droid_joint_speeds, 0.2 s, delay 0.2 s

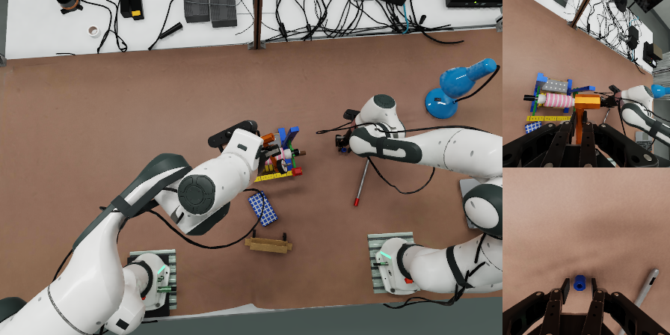R joints -3 26 20 -127 0 139 30, 457 -358 19, -25 6 -97, -24 -97 0, 40. L joints -39 -12 -12 -120 -2 141 -68, 388 18 454, 38 -41 -83, 17 -85 50, 14. Camera 237 72 1203, 14 -1 -99, -7 -100 0

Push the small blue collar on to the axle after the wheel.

[0.00, 0.00, 0.00, 0.00, -0.01, 0.00, 0.01, 1.00, 0.00, 0.00, 0.00, 0.00, 0.00, 0.00, 0.00, 1.00]
